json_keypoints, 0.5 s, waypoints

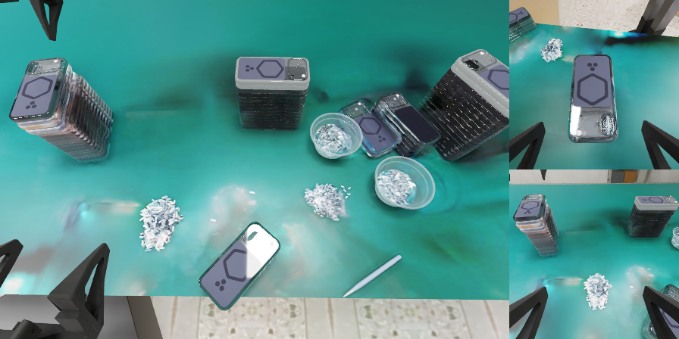R 429 25 234, 45 77 -45, 86 -50 1, 98. L 427 432 235, -24 -68 -69, -94 33 0, 98. Camera 606 -110 512, 20 40 -90, 89 -46 -1
{"right": {"points": [374.2, -67.9, 287.5, 377.4, 54.3, 233.1, 479.6, -5.2, 234.1]}, "left": {"points": [456.1, 513.5, 318.6, 371.4, 451.8, 235.3, 483.0, 412.3, 235.3]}}

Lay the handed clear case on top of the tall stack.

{"done": true}
